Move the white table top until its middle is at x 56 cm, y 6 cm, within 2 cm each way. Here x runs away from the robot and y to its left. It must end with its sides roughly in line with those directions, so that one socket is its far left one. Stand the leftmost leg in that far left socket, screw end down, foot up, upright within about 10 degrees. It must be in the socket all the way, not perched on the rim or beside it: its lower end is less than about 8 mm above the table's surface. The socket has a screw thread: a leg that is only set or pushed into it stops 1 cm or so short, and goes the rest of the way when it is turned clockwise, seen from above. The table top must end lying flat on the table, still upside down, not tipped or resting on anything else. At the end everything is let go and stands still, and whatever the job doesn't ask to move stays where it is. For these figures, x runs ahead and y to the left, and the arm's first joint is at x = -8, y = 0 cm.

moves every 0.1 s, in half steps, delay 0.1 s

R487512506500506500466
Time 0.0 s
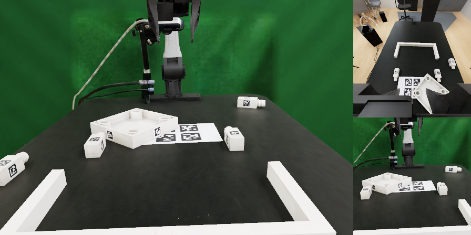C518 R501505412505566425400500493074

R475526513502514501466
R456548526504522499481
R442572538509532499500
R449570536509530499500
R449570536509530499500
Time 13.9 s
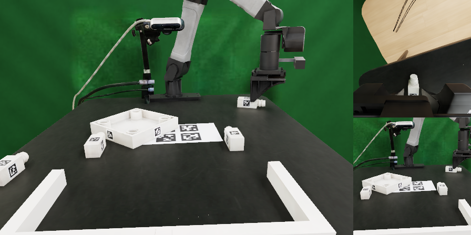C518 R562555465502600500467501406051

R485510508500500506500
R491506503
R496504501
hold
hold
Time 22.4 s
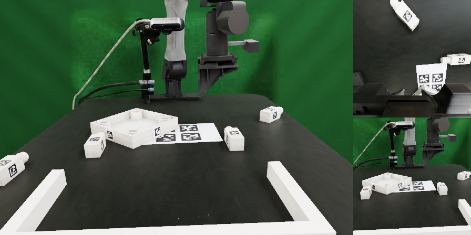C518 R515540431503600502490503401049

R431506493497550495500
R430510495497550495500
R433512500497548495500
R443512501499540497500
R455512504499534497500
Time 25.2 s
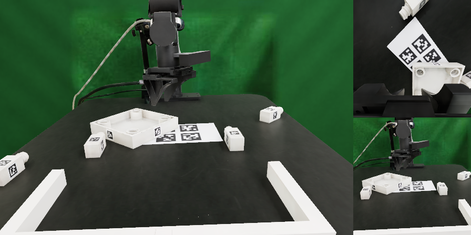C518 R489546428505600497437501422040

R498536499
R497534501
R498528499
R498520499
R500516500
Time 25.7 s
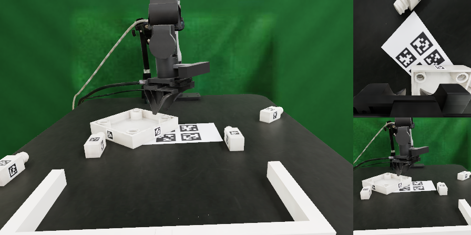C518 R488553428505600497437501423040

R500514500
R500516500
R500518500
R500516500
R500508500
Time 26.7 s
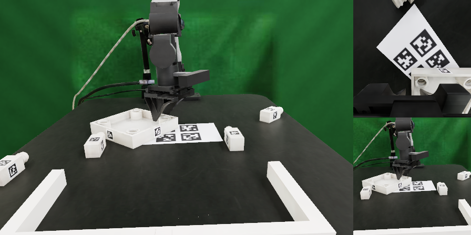C518 R488557428505600498437502423032

R501498498498498499476
R498498499500498500495
R500498500500498500495
R500498500500498500495
R504486495494498500495
R507474490489496501495
R515452499494498498495
R520432509499500497495
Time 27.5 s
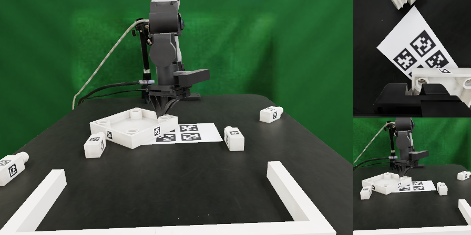C518 R488557428506600497437501422005

R530406503498504499495
R543384482489510503495
R565404473482518505495
R580436479482524505495
R588462494488528505495
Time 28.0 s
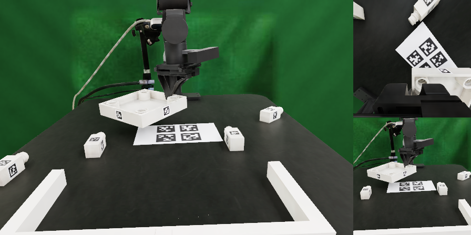C518 R497543431507600500435505424005

R561470499492526504495
R561470500491528503495
R566472502490530505495
R581474509490532505495
R562474503490526505495
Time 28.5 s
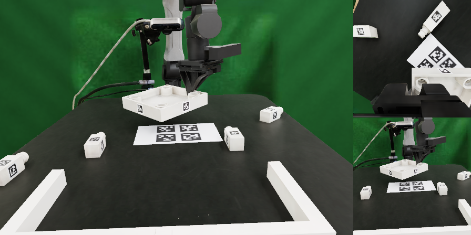C518 R512542434507600501427506432005

R559474506490528505495
R564474510490530505495
R579476517490532505495
R560476509489526503495
R560478511490528505495
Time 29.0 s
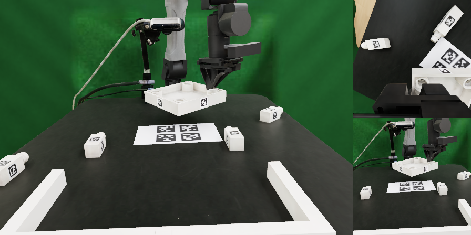C518 R525541440506600500419505442005

R565480514490530505495
R580480519490532505495
R563484512491528503495
R562488511492530504495
R566490517492530504495
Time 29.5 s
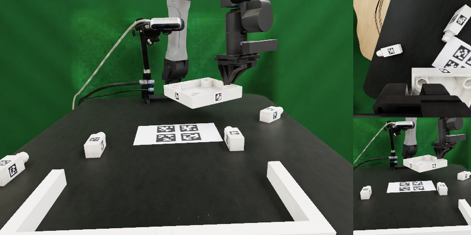C518 R538540446505600499412503453005

R581492524492530504495
R564490516492526504495
R564490516492528504495
R567492519491530503495
R581492528491532501495
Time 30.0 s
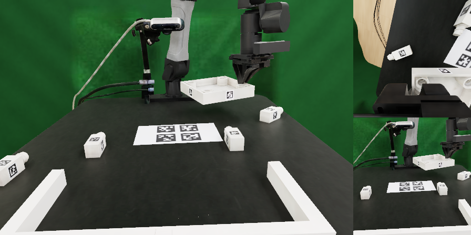C518 R550541451503600498406502465005

R563492520491526501495
R562492522493528502495
R567492528491528501495
R578494538491530501495
R562492530494524500495
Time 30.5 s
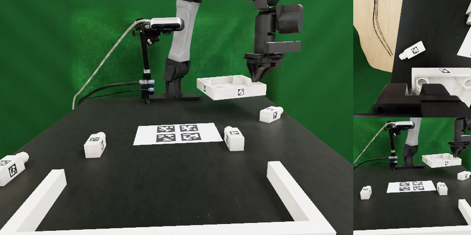C518 R563542459501600497403501477005

R559498531494526500495
R562504536494528500495
R565506540494526500495
R552522529494522500495
R536532512492518499495
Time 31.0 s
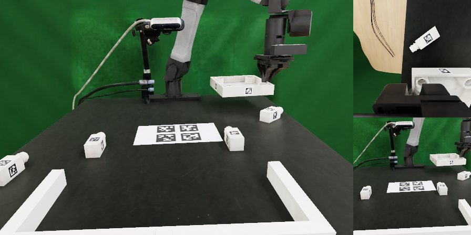C518 R573544469499600497401499489005

R527538500492512499495
R509538505494508505495
R500536506498504506495
R501532504496504505495
R501528503
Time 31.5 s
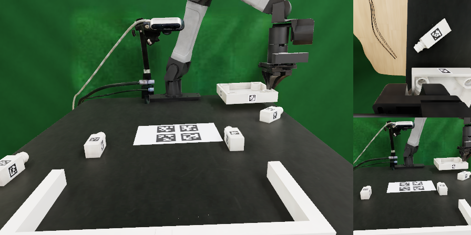C518 R577551469501600496400501495005

R501524504
R499522504
R501522504
R501524504
R499520504
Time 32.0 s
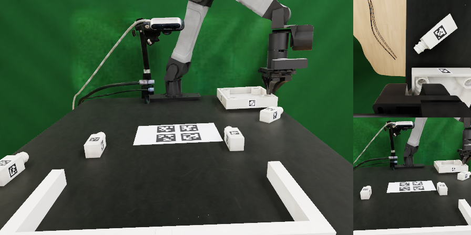C518 R577555469501600495400501496005

R499514504
R499508502
R501506503
R501506503
R501504503
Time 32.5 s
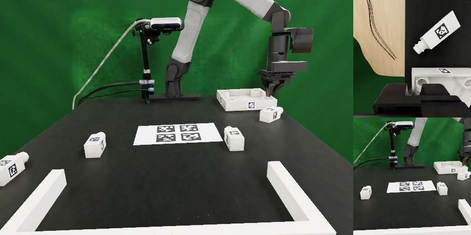C518 R577556469500600495400500496005

hold
hold
hold
hold
hold
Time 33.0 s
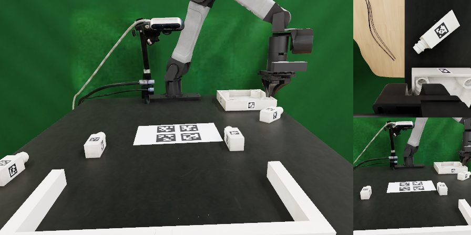C518 R577557470499600494400498496005

R502500501501498498535
R502500501501498498535
R500500500501498498529
R500500500502498501507
hold
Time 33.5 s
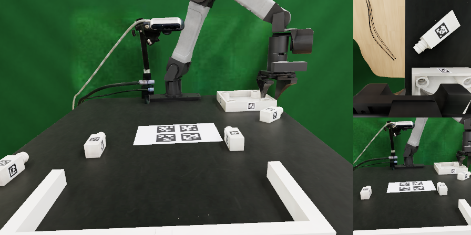C518 R577557469499600493400499496041

hold
hold
hold
R503480499499500496500
R506458495497500491500
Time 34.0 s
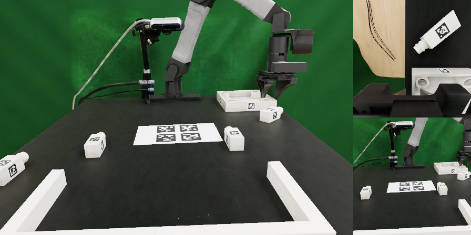C518 R577557469499600494400498496040

R502434494494494494500
R499410491493486496500
R504420482484472491500
R508442475478462484500
R498464474473454487500
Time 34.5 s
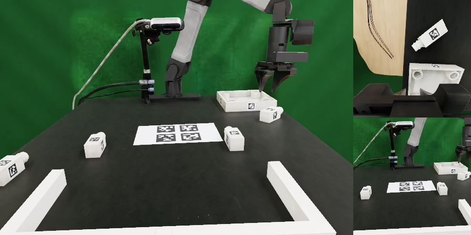C518 R575549469498600492401497485040

R491474476472450489500
R479482479473448492500
R475484479473448492500
R475484479475448492500
R474482481476448490500
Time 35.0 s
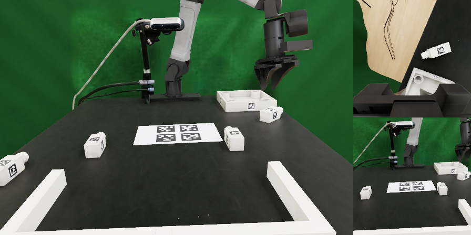C518 R574547466510597480409501459040

R477484480476448488500
R476484482476448488500
R474486481478448489500
R476486482481448488500
R476486482483448486500
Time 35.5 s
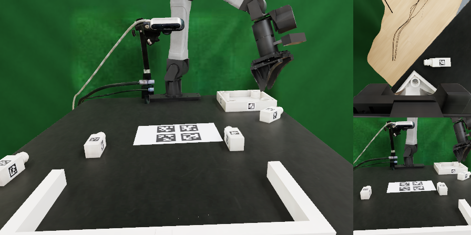C518 R571547462528592472429500429040

R478488484484448484500
R479488487487448481500
R478490489489446482500
R480490490490446480500
R483490493490444478500
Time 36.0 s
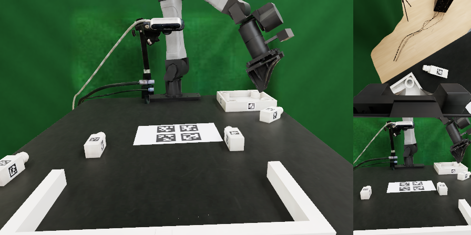C518 R568546458545586475451500413040

R485490495493444477500
R486488498493442477500
R490488499495442475500
R492488499496442473500
R496504501496448473500
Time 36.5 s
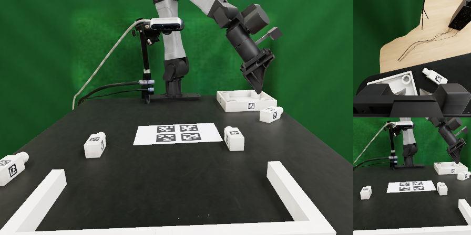C518 R564546455561579489480502402040

R497518503495452475500
R499518510497466482500
R498524512501478490500
R501524511501488492500
R498526506501494496500
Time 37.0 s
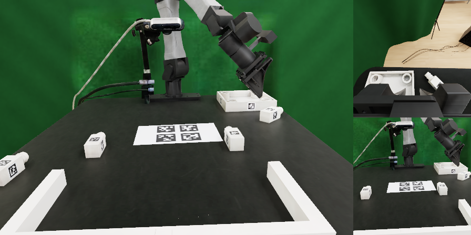C518 R564549455570571502502500400040

R492524506
R492522504
R493520502
R493520502
R493522502
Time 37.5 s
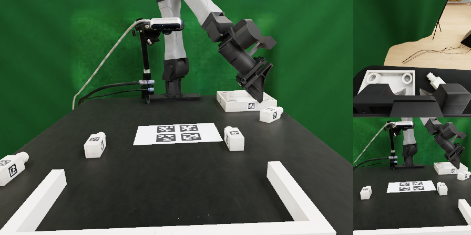C518 R564554455571571504505500400040

R493516502
R493512502
R493506502
R494504500
R494504500
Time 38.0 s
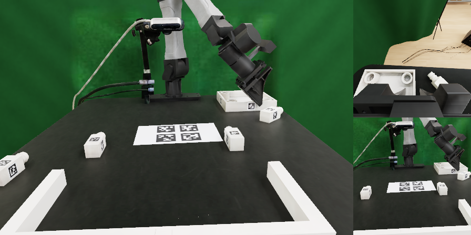C518 R564556455571571504505501400040

R494504500
R496502501
hold
hold
hold
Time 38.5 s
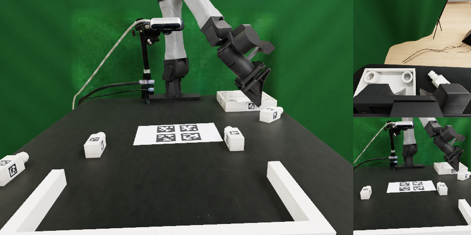C518 R564556455571571504504502400040

hold
R501500496501500498460
R501502492501500498460
R500504494500500500476
R501504498500500500495
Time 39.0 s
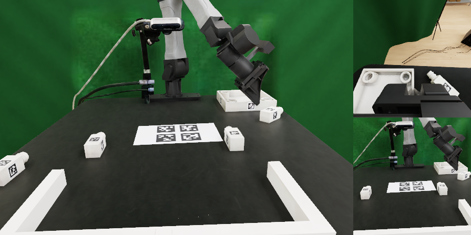C518 R564556455572570504504501400005

R501504498499500502495
R500506500501500503495
R501490496496500499495
R504474493494500494495
R504454499497502497495
R505436506503504499495
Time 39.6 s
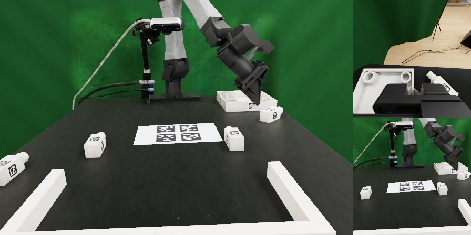C518 R563556455572570504505501400005

R521408488501510498495
R542380461494516494495
R561392433490526491495
R566418424490532491495
R562448423497536497495
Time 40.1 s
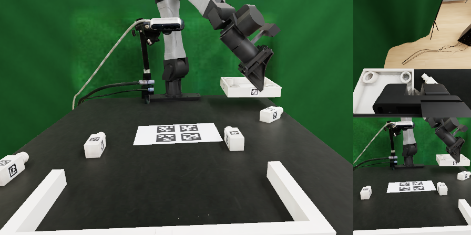C518 R566543450571570499497502400005

R558472424500538500495
R558474422501540498495
R561472421499540496495
R562470419497540495495
R562470417497542495495
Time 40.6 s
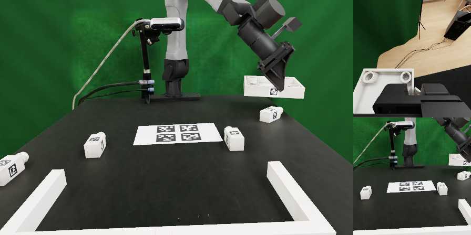C518 R576541435568571484476501403005

R557470420497540495495
R558470418497542495495
R558470416496542492495
R554470423496540492495
R552472422496542492495
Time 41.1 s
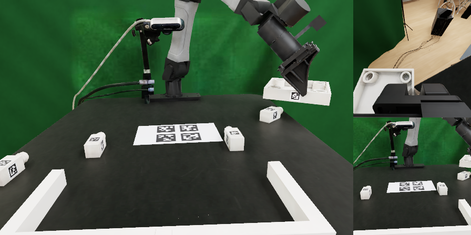C518 R584541420562572468454500411005

R553472418496544492495
R549472425496540492495
R545476424496542492495
R544476422495544494495
R541476431495538494495
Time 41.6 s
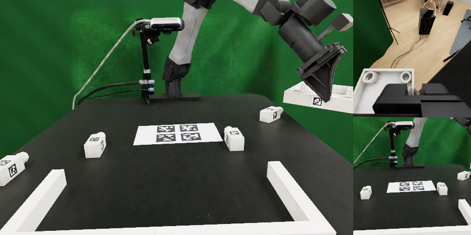C518 R592542405553571454435500424005

R540476429494540492495
R541476423494544492495
R534476439494536492495
R531476441494536492495
R530478438494538492495
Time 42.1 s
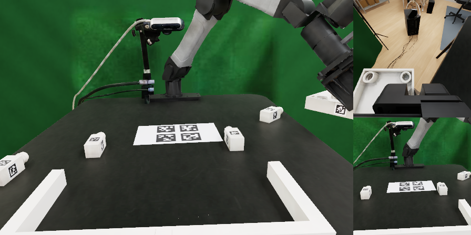C518 R597543391540571443419499441005

R531476422490542491495
R521478421490544491495
R496478419492540491495
R479474416492536491495
R467472420492530491495
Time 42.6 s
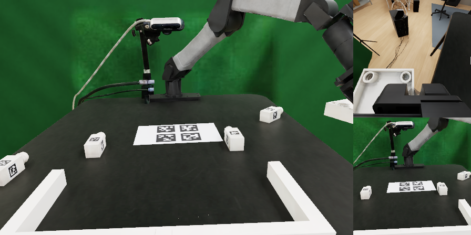C518 R600545380529571436410498457005

R452468420490526493495
R443472427492522493495
R443474434492518493495
R440476437494514494495
R437478440494512494495
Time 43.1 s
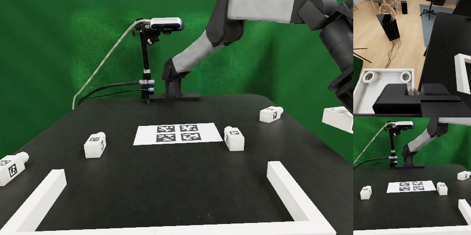C518 R588544365520570431405498470005

R439478441494510494495
R438478445495508496495
R438482451495506496495
R442480452495504494495
R439482455495504494495
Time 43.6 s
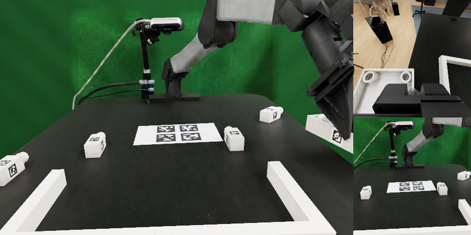C518 R572544354514569429402498479005

R436484459497504497495
R437484459497504497495
R437484461497504497495
R435484460495504496495
R442482465495504496495
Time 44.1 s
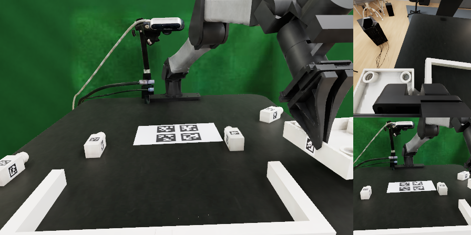C518 R556544346510569428401498484005

R439482466495504496495
R437482467495504496495
R441484469495502494495
R436484469495502496495
R432484470495502496495
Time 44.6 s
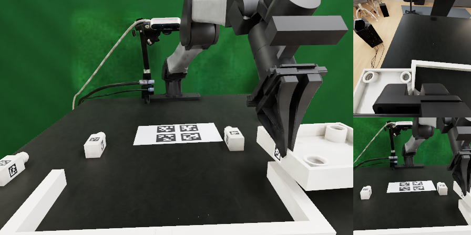C518 R539544340506569428401498489005

R440484472495502496495
R437486474
R435486475495500496495
R441484475495500496495
R434484477495500496495
